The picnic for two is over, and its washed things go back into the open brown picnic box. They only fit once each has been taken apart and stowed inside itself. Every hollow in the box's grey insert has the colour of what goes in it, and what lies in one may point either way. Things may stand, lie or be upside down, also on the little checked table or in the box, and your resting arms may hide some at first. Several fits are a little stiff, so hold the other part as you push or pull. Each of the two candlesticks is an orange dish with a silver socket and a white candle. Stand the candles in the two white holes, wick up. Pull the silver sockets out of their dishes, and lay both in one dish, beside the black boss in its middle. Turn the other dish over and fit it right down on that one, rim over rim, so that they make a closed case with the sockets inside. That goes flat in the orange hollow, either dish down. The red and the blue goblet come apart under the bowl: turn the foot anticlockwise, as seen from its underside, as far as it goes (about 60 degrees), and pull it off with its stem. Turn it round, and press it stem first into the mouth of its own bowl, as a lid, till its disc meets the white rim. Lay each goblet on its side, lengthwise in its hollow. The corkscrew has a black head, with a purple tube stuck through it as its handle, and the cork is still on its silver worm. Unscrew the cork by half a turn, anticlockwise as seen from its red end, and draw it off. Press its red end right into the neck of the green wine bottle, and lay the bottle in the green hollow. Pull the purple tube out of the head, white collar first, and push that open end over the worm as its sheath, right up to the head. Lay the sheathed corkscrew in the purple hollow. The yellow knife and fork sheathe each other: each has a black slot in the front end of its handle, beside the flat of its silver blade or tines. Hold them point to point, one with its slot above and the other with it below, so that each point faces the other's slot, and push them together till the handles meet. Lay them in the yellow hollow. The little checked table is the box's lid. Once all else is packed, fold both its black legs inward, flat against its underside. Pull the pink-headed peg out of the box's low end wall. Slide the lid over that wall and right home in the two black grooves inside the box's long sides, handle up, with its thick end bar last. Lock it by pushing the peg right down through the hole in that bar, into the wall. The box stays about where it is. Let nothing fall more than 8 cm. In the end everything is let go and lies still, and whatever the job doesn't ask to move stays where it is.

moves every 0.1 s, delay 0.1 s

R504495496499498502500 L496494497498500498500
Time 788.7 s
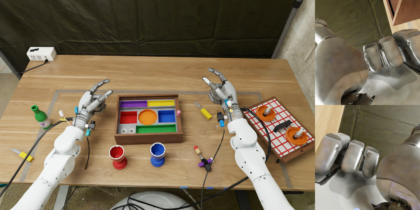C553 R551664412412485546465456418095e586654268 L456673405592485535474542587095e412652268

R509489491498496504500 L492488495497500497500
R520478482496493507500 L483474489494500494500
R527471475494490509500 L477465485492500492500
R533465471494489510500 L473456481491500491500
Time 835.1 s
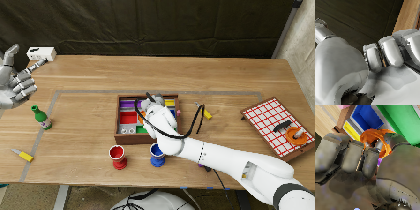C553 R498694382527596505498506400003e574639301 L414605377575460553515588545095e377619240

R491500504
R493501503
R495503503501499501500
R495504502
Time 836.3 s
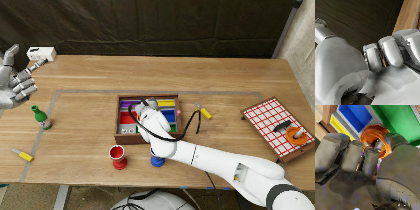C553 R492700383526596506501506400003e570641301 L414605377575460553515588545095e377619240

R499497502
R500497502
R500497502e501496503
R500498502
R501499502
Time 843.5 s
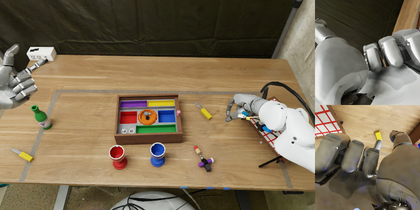C553 R571676372476597492457482412022e622617259 L414605377575460553515588545095e377619240

R539501491500507501500e497513472
R537502490500508502500
R538500492502507501500
R540499492502507501500
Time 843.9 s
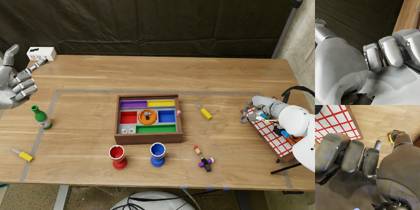C553 R586674370474597496449483415025e622619249 L414605377575460553515588545095e377619240

R527501493501505501500
R527501494501505500500
R531499494502505500500
R540499493503507500500
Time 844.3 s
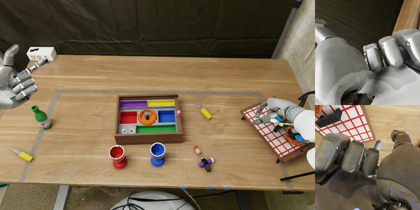C553 R597673368474597501444486418025e621621242 L414605377575460553515588545095e377619240

R527501494502505500500
R527501494502504499500
R532499494503504498500
R541499493504506498500
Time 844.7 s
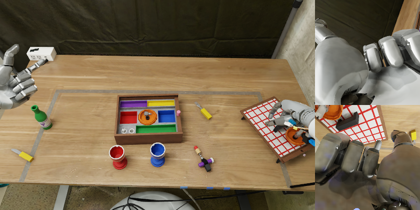C553 R608672366475597506440489421025e620623237 L414605377575460553515588545095e377619240

R527501494502504499500
R527501494502504499500
R532500495504504498500
R541500493505505497500
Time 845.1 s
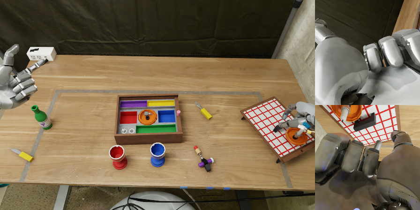C553 R620672365478597511436494424025e619624232 L414605377575460553515588545095e377619240

R527502494502504498500
R524502494502503498500
R523501496503502498500
R526503495503503498500
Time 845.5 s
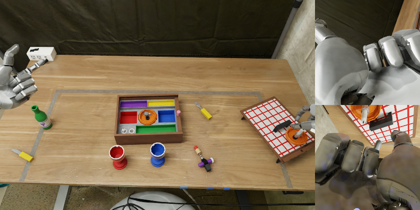C553 R630671363482597517433500426025e618625229 L414605377575460553515588545095e377619240

R521503495502503498500
R516502496
R512501497
R510501498501501499500
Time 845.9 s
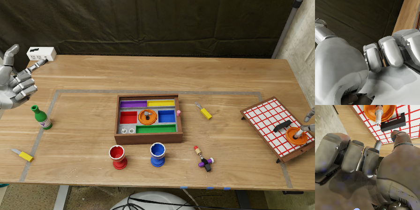C553 R637672362484597520431504428025e617625227 L414605377575460553515588545095e377619240

R509501498
R509503497501501499500
R511502497
R510502497501502499500
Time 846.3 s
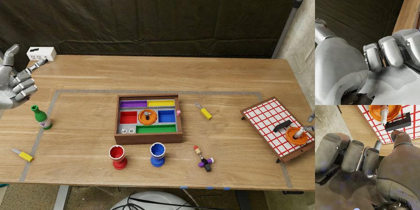C553 R640672362486597521431506428025e617625227 L414605377575460553515588545095e377619240

R508502498
R504502498
R502502498
R502502499
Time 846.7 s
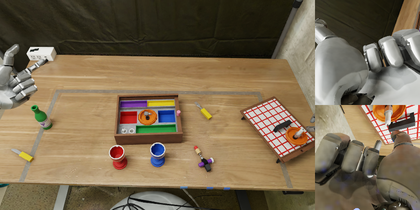C553 R642672361487597522430507429025e617625226 L414605377575460553515588545095e377619240

R502501499
R502501499
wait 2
R500511501
R498520502
R496518501
R496514502500499501500
R497512504
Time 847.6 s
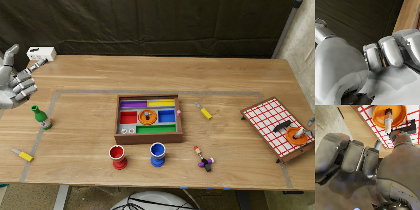C553 R642678361487597522430507429025e616627227 L414605377575460553515588545095e377619240

R497513503
R497507502
R498505502
R498506503
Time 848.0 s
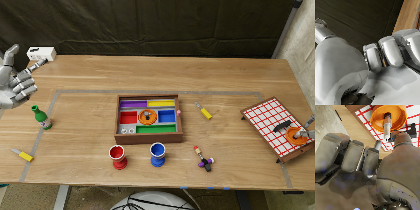C553 R641682362486597522430506429025e616628227 L414605377575460553515588545095e377619240

R497508502
R497507502
R498506502
R498506503
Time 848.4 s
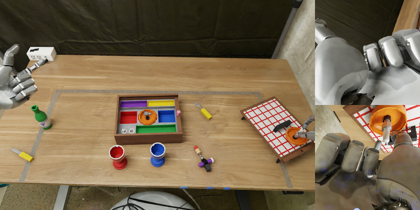C553 R641685362486597522430506429025e616628228 L414605377575460553515588545095e377619240

R498503502
R498500502
R499499502501500500473
R499499501501500500473
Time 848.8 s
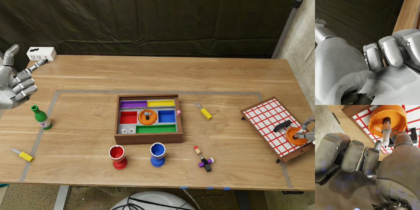C553 R641686363486596522430506429017e615629229 L414605377575460553515588545095e377619240

R498500501500499501494
R498499501500499501494
R500499500500500500494
R500500500
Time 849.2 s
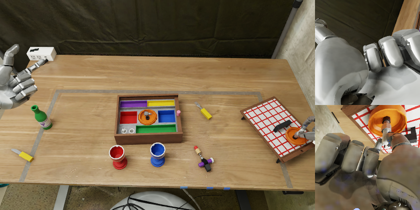C553 R641686363486596523430506429009e615629229 L414605377575460553515588545095e377619240

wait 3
R500496500
R500491500
R499482500
R499476501
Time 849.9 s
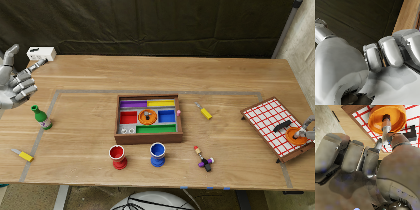C553 R641684363486596523430506429009e616628229 L414605377575460553515588545095e377619240

R495477504500498500494
R492481506500497500494
R480488511500494499494
R470492515500491499494
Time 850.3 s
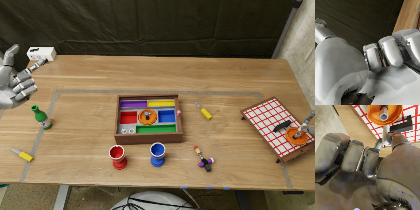C553 R638677364485596522431506427009e617626229 L414605377575460553515588545095e377619240

R476495511500492500494
R476496510500492500494
R471497511500491500494
R463497514500489500494
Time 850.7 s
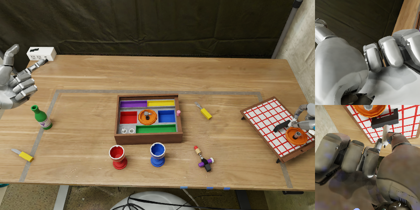C553 R629675368483596520440506420009e618625232 L414605377575460553515588545095e377619240

R476497509500493500494
R476497508500493500494
R470498509500492500494
R462498511500489500494
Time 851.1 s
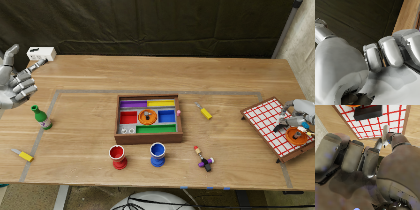C553 R618675372481596518449506414009e619624235 L414605377575460553515588545095e377619240

R475497508501493500494
R476497508501493499494
R469499508500491499494
R461498510500488500494
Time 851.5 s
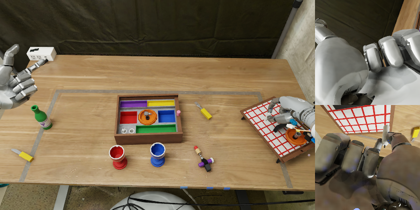C553 R607675374479596516459506409009e620623239 L414605377575460553515588545095e377619240

R475497508501493500494
R477498507501494499494
R470499507500491499494
R461498508500488500494
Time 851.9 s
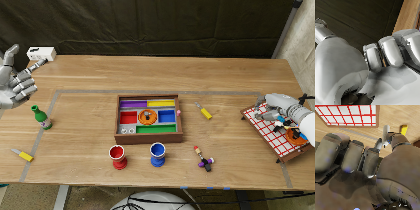C553 R595675377477597513469506405009e621622244 L414605377575460553515588545095e377619240

R477497507500493500494
R477498506501494500494
R470499506501491500494
R462500507500489500494
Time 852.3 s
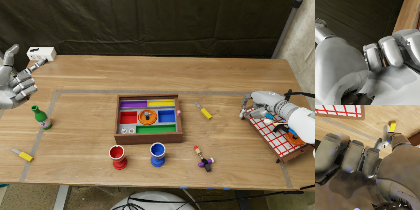C553 R586675379476596511478506403009e621621249 L414605377575460553515588545095e377619240

R477498507500493499494e496507514
R477497506501493499494e495510513
R469498506501492500494
R461500506500489501494
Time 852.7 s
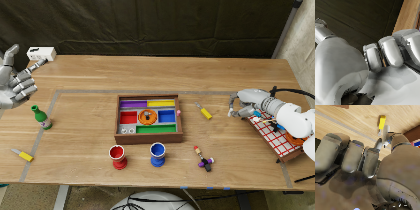C553 R573676380475597507492505400009e620623255 L414605377575460553515588545095e377619240

R475498505500493501494
R477498506501494500494
R471500505501492499494
R461502503500489500494
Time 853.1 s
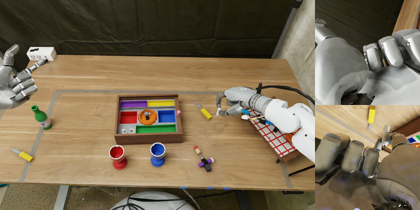C553 R562677381475597504503505400009e617626261 L414605377575460553515588545095e377619240

R475498504501493501494
R475498505501493501494
R470501504500492500494
R461502503500489500494
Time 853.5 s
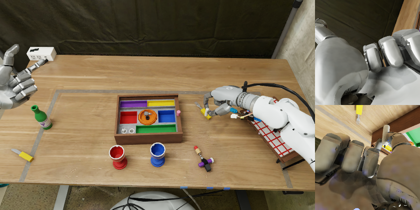C553 R552678382474597502513505401009e615629267 L414605377575460553515588545095e377619240

R475498504501493500494
R475499504501494500494
R470502502500492500494
R460503500500489500494
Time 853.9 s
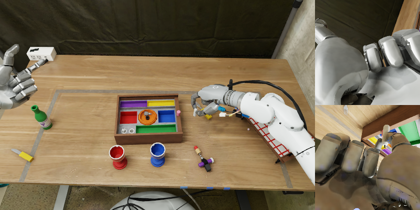C553 R539680382474597498525505403009e610632274 L414605377575460553515588545095e377619240

R475500503501493500494
R475499503501493501494
R470502501500492500494
R461504499500490500494
